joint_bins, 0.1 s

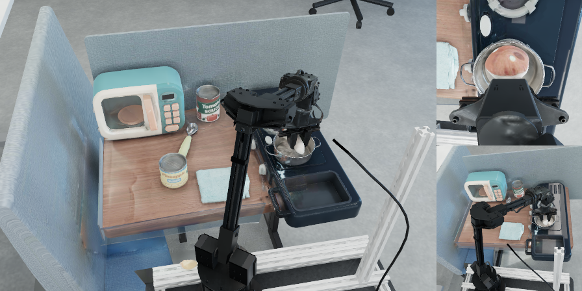R joints -39 19 1 3 71 -45, 286 -224 105, -2 2 -100, 8 -100 -2, 15. Camera -401 85 763, 73 -13 -67, -18 -98 0

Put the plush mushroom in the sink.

126 124 132 128 126 141 45
